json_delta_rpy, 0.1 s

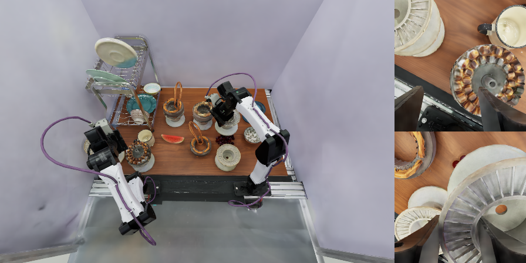R 313 -130 215, 20 26 -94, 75 -67 -3, 37. L 139 386 254, 62 35 -70, 49 -87 0, 57. Camera -182 5 961, 50 0 -86, 1 -100 1

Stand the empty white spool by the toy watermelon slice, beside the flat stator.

{"right": {"position": {"x": -6.3, "y": 6.8, "z": 1.0}, "rotation": {"roll": 0.2, "pitch": -0.1, "yaw": 0.3}, "grip": 0.00}, "left": {"grip": 0.67}}
